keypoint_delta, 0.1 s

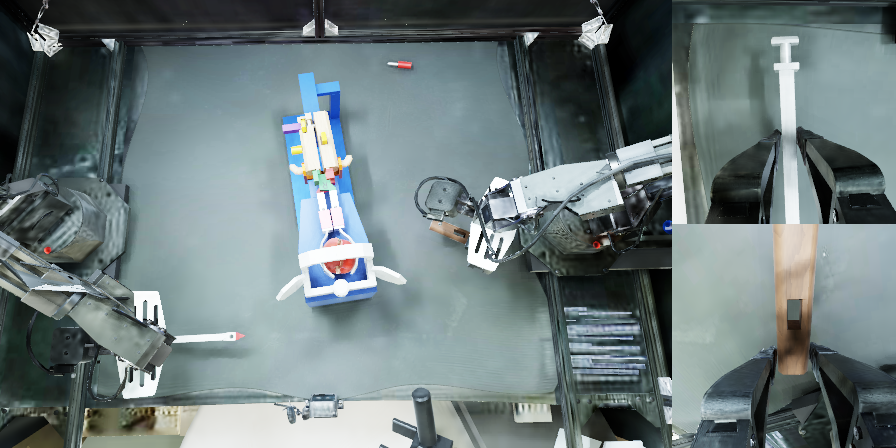R 257 745 160, 1 100 -4, 39 3 92, 24. L -315 755 -11, -40 92 2, -5 -4 100, 11. Camera 812, 1 97 25, 100 -1 0

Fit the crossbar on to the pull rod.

R467456511491494492476499446 L501468523517508465529507489
